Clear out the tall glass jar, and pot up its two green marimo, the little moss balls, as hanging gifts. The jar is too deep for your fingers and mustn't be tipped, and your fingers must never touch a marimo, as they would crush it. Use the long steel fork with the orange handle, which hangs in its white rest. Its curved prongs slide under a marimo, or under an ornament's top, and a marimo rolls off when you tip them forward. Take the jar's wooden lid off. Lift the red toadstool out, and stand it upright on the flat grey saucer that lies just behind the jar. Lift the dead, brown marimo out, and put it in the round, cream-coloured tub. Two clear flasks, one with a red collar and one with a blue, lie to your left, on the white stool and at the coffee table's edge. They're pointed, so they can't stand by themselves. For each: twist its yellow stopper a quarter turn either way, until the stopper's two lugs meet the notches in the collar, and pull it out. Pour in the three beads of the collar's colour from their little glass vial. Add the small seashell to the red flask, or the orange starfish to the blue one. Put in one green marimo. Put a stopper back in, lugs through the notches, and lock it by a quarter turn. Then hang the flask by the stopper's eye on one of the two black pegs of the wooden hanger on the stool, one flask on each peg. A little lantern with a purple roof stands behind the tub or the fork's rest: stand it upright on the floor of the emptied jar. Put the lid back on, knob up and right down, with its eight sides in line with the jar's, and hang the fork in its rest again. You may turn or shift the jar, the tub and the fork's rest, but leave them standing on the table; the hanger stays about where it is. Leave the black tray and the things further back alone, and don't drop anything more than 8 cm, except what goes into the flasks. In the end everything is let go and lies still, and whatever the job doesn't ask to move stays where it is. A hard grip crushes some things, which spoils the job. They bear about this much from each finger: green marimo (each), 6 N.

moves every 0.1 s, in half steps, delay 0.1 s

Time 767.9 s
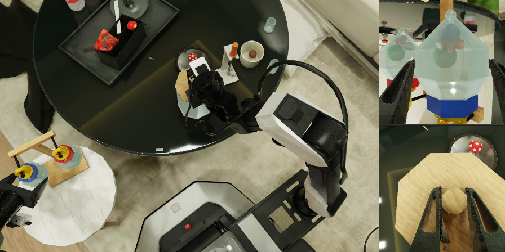C574 R509709349462560570588501547022 L397718283522557579404500527078

R502520497 L497536480
R502518497 L494550468
R504518495 L488550446
R504518495 L479540432
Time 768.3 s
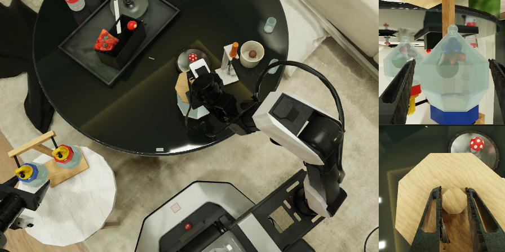C574 R509712349462561570588501547022 L397722280523556579404499529078

R504514495 L477520430
R502510494 L479506439
R502508494 L486496449
R501508496 L489494459
